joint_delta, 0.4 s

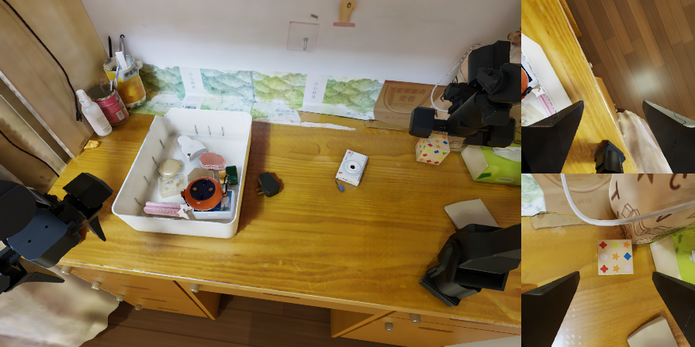R joints -54 79 50 -36 8 5, 313 -438 100, 42 -16 -89, -18 -98 9, 86. L joints -49 58 56 -72 0 0, -80 229 164, -11 -24 -97, -91 42 0, 70. Camera -186 -62 566, 59 8 -81, 13 -99 0

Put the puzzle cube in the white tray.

R490579467613500493499 L500500500500500500501
